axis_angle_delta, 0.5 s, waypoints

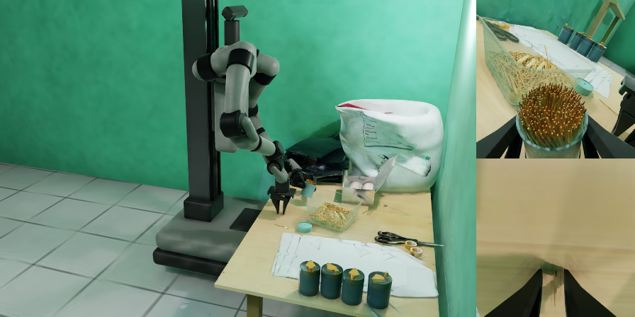R 271 -104 12, -1 0 -100, 100 5 -1, 19. L 350 34 68, 56 -83 -5, -75 -53 40, 48. Base. Camera 688 -1746 848, -32 88 -34, 94 34 0

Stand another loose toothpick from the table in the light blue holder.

right position: -0.1 0.0 0.1; rotation: 0.63 -0.28 -0.73 0.1; gripper: 0.2
left position: 0.0 0.0 0.0; gripper: 4.1
base: 0.0 0.0 0.0
